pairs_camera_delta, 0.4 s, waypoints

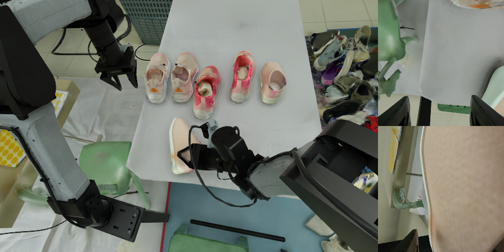R -9 86 586, -76 -1 65, 64 19 75, 43. L -193 -128 605, 15 60 78, 99 -11 -11, 50. Camera 630, -15 -44 -89

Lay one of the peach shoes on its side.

R: position x=+14 y=-9 z=-3 rotation rx=+4.2 ry=+11.7 rz=-5.1 grip=+44 | L: position x=+0 y=+0 z=+0 rotation rx=-0.1 ry=+0.0 rz=+0.0 grip=-1
